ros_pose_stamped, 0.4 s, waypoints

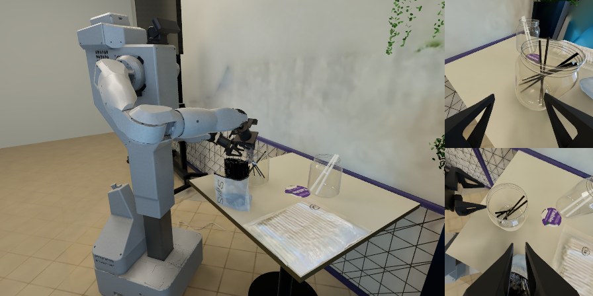R 535 52 238, 17 59 -79, 98 -21 6, 21. L 439 242 134, 92 -1 -39, -1 -100 0, 89. Camera 816 -1125 675, -32 88 -34, 94 34 0
right_pose: {position: {x: 0.5347, y: 0.0517, z: 0.2375}, orientation: {x: -0.732, y: -0.601, z: -0.267, w: 0.181}}
right_gripper: {position: 0.0211}
left_pose: {position: {x: 0.4393, y: 0.2419, z: 0.1337}, orientation: {x: 0.834, y: -0.004, z: 0.552, w: 0.003}}
left_gripper: {position: 0.0892}

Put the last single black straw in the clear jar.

right_pose: {position: {x: 0.5411, y: -0.1128, z: 0.2308}, orientation: {x: -0.818, y: -0.485, z: -0.268, w: 0.153}}
right_gripper: {position: 0.0219}
